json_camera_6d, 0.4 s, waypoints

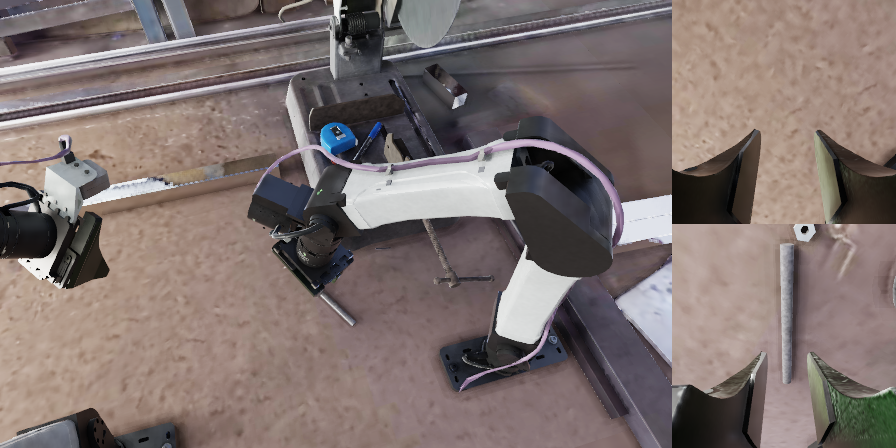R -24 100 728, -18 40 90, 71 -58 40, 33. L -353 52 621, 33 7 94, 82 47 -32, 44. Camera 717, 0 -54 -84
{"right": {"position": [-0.024, 0.100, 0.728], "rotation": [-0.681, -0.711, 0.174, 0.709, -0.581, 0.400], "gripper": 0.033}, "left": {"position": [-0.353, 0.052, 0.621], "rotation": [0.466, -0.879, -0.101, 0.820, 0.472, -0.324], "gripper": 0.044}}

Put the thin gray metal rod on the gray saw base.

{"right": {"position": [-0.023, 0.118, 0.756], "rotation": [-0.680, -0.712, 0.175, 0.714, -0.587, 0.383], "gripper": 0.033}, "left": {"position": [-0.353, 0.052, 0.621], "rotation": [0.466, -0.879, -0.101, 0.820, 0.472, -0.324], "gripper": 0.044}}
